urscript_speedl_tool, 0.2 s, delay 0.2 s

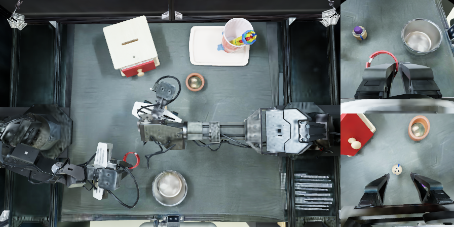R -40 779 71, 13 93 34, 92 1 -38, 61. L -134 704 -114, 71 70 -7, -9 -1 -100, 3. Camera 849, -1 100 8, 100 1 0

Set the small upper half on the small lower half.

speedl(in_tool([-0.005, -0.014, 0.023, 0.00, 0.00, -0.08]), a=5) # right
rq_move(0) # right
speedl(in_tool([0.000, 0.000, 0.000, 0.00, 0.00, 0.00]), a=5) # left
rq_move(255) # left
